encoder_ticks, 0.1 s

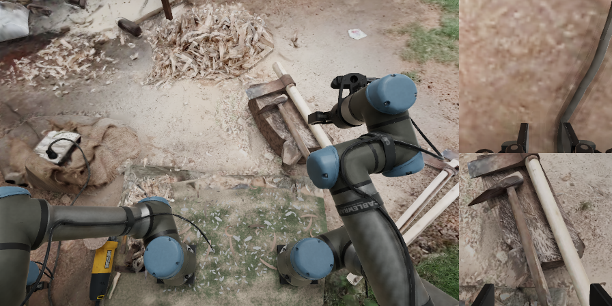R joints -72 -54 -113 -77 83 16, 376 -285 429, 47 0 -88, 0 -100 0, 88. L joints 24 -126 -112 -32 87 103, -81 796 -59, 8 1 -100, 17 -99 0, 36. Camera -82 12 1035, 50 2 -87, 1 -100 -2
1225,1430,758,1177,2991,2227,88,2316,618,768,1681,3032,3225,36

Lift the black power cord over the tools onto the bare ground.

1225,1430,758,1177,2991,2227,88,2315,666,772,1630,3032,3224,36
